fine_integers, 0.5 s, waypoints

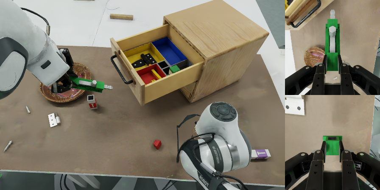R 274 -205 79, 3 0 -100, -99 13 -3, 24. L 372 236 394, 33 -8 -94, -94 0 -33, 25. Camera -2 -3 862, 57 3 -82, 5 -100 0
27357,-20503,7877,-20643,23423,-270,2425,37242,23574,39449,-20639,20838,-4365,2460

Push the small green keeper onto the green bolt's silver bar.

27560,-20867,8293,-20819,23611,-72,1321,37279,23588,39405,-20667,20856,-4382,1306
